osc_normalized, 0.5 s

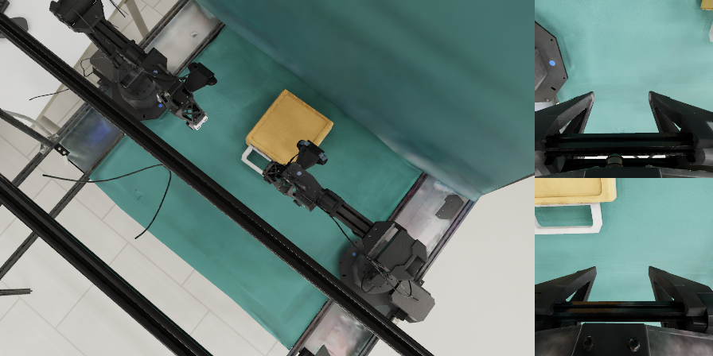R 16 -116 166, -1 1 -100, 2 -100 -1, 65. L 0 254 179, -1 -1 -100, -2 -100 1, 65. Camera -223 -231 1509, 17 13 -98, 63 -78 0

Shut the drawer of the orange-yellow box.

[-0.014, -0.068, 0.030, -0.004, 0.005, -0.001, -0.99, 0.000, 0.000, 0.000, 0.000, 0.000, 0.000, -0.98]
